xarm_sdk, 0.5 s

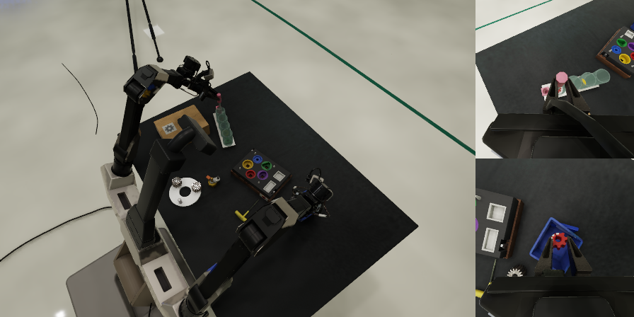R 515 -270 90, 56 28 -78, 46 -89 1, 27. L 481 342 179, 68 -48 -56, -57 -82 2, 18. Camera 47 -473 1038, 30 46 -84, 83 -56 -1
right.set_servo_cartesian([515.0, -270.3, 89.8, 179.5, -38.6, 27.7])
right.set_gripper_position(230)
left.set_servo_cartesian([481.1, 342.3, 178.6, 177.5, -56.2, -32.6])
left.set_gripper_position(150)

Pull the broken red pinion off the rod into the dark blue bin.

right.set_servo_cartesian([508.6, -271.3, 50.2, 179.7, -38.7, 27.8])
right.set_gripper_position(181)
left.set_servo_cartesian([479.8, 340.7, 170.1, 177.8, -56.4, -33.0])
left.set_gripper_position(0)
